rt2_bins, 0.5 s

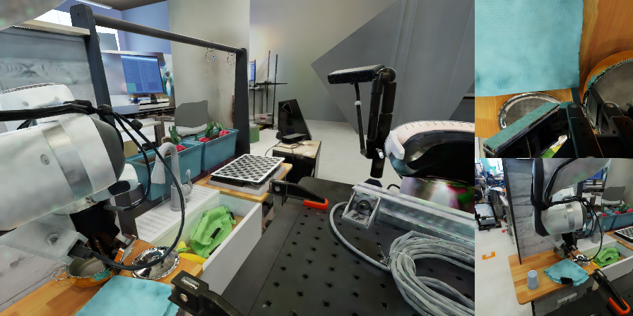R 615 65 27, 3 -18 -98, 98 21 -1, 12. Camera 220 266 373, 47 -83 -31, -87 -50 0

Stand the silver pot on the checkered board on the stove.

0 128 128 132 128 128 127 255
